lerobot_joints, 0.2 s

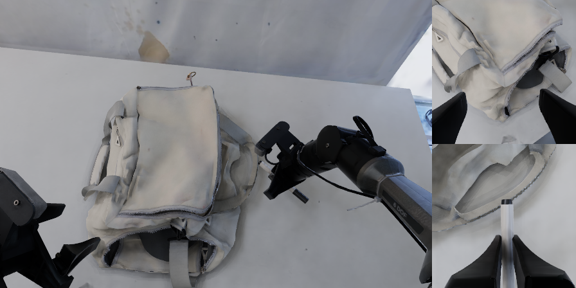R joints 18 108 -72 20 44 -51, 375 -128 80, 19 29 -94, 83 -56 -1, 12. L joints -29 36 -37 -3 55 3, 162 204 222, 55 -29 -78, -50 -87 -3, 79. Camera 83 -32 640, 53 8 -84, 15 -99 0
{"right_j1.pos": 18.1, "right_j2.pos": 108.3, "right_j3.pos": -71.6, "right_j4.pos": 20.0, "right_j5.pos": 44.4, "right_j6.pos": -51.1, "right_grip.pos": 12, "left_j1.pos": -29.3, "left_j2.pos": 36.0, "left_j3.pos": -37.2, "left_j4.pos": -2.6, "left_j5.pos": 55.4, "left_j6.pos": 2.9, "left_grip.pos": 80}

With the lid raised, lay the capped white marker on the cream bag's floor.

{"right_j1.pos": 19.1, "right_j2.pos": 110.2, "right_j3.pos": -77.6, "right_j4.pos": 23.8, "right_j5.pos": 50.1, "right_j6.pos": -62.4, "right_grip.pos": 0, "left_j1.pos": -29.2, "left_j2.pos": 36.0, "left_j3.pos": -37.2, "left_j4.pos": -2.7, "left_j5.pos": 55.4, "left_j6.pos": 3.0, "left_grip.pos": 80}
